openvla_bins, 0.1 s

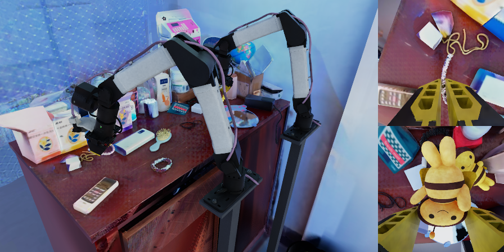R 121 -138 1207, -13 78 61, 74 -34 58, 71. L -286 81 866, -34 77 55, 25 -48 84, 6. Camera 564, 0 -87 -50

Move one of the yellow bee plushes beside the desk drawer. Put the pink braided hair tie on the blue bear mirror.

128 128 128 128 128 128 163 128 128 128 128 128 128 0
